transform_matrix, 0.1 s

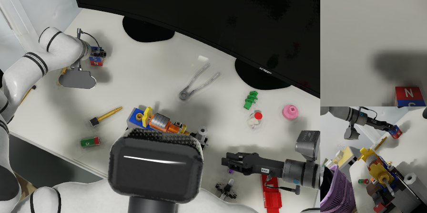R 227 -167 123, 20 89 -40, 65 -43 -63, 29. L 544 273 60, 50 2 -87, -3 100 0, 47. Camera -44 -20 981, 42 5 -91, 13 -99 0
right matrix: 0.734 0.650 0.199 0.227 0.135 -0.426 0.895 -0.167 0.666 -0.630 -0.400 0.123; gripper: 0.029
left matrix: -0.865 -0.032 0.501 0.544 -0.029 0.999 0.015 0.273 -0.501 -0.001 -0.866 0.060; gripper: 0.047

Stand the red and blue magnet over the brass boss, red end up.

right matrix: 0.734 0.650 0.199 0.227 0.135 -0.426 0.895 -0.167 0.666 -0.629 -0.400 0.123; gripper: 0.028
left matrix: -0.865 -0.027 0.502 0.548 -0.024 1.000 0.013 0.271 -0.502 -0.001 -0.865 0.055
